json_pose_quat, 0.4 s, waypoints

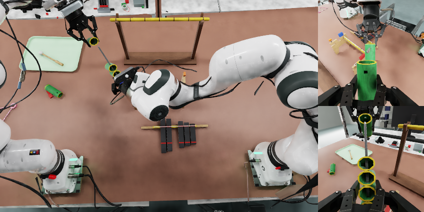R 353 202 267, 70 51 -50, 58 -81 -2, 39. L 492 308 348, -52 -42 -74, -61 79 -2, 41. Camera -90 16 1039, 36 1 -93, -3 -100 -2
{"right": {"position": [0.353, 0.202, 0.267], "rotation": [0.162, -0.826, -0.260, -0.474], "gripper": 0.039}, "left": {"position": [0.492, 0.308, 0.348], "rotation": [0.336, 0.297, -0.885, 0.126], "gripper": 0.041}}

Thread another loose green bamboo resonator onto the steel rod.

{"right": {"gripper": 0.000}, "left": {"position": [0.481, 0.293, 0.365], "rotation": [0.340, 0.276, -0.886, 0.154], "gripper": 0.000}}
